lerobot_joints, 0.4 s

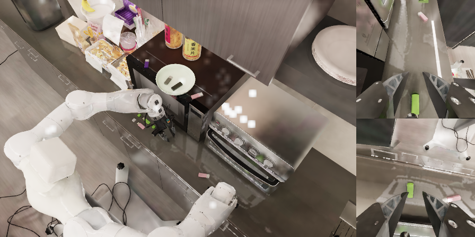R joints 46 -33 -79 -83 -74 -40 -13, 473 -441 43, 29 5 -95, -21 98 -2, 33. L joints 9 -73 -2 -57 -34 33 -61, 528 -54 39, 2 -50 -86, -100 -3 0, 32. Camera 123 -486 1242, 37 35 -86, 69 -72 0
{"right_j1.pos": 46.1, "right_j2.pos": -33.1, "right_j3.pos": -78.6, "right_j4.pos": -82.7, "right_j5.pos": -74.1, "right_j6.pos": -39.6, "right_j7.pos": -13.5, "right_grip.pos": 43, "left_j1.pos": 8.7, "left_j2.pos": -73.5, "left_j3.pos": -2.2, "left_j4.pos": -57.4, "left_j5.pos": -34.0, "left_j6.pos": 33.3, "left_j7.pos": -60.7, "left_grip.pos": 42}

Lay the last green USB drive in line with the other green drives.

{"right_j1.pos": 46.6, "right_j2.pos": -32.0, "right_j3.pos": -79.4, "right_j4.pos": -81.5, "right_j5.pos": -73.1, "right_j6.pos": -39.6, "right_j7.pos": -13.2, "right_grip.pos": 44, "left_j1.pos": 8.4, "left_j2.pos": -74.7, "left_j3.pos": -2.1, "left_j4.pos": -56.3, "left_j5.pos": -33.9, "left_j6.pos": 33.8, "left_j7.pos": -61.1, "left_grip.pos": 43}
